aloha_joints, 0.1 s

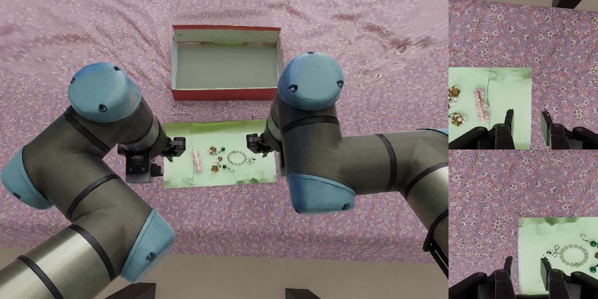R joints 96 -85 120 -126 -91 2, 437 -123 69, -1 0 -100, -9 100 0, 37. L joints 51 -88 124 -127 -90 -44, 416 134 70, 0 0 -100, -9 100 0, 36. Camera 260 -22 683, 28 2 -96, 4 -100 -1
[0.882, -1.544, 2.168, -2.212, -1.578, -0.768, 0.41, 1.683, -1.482, 2.099, -2.193, -1.583, 0.035, 0.42]

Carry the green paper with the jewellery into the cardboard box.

[0.881, -1.539, 2.173, -2.222, -1.579, -0.769, 0.42, 1.683, -1.477, 2.101, -2.201, -1.583, 0.036, 0.42]
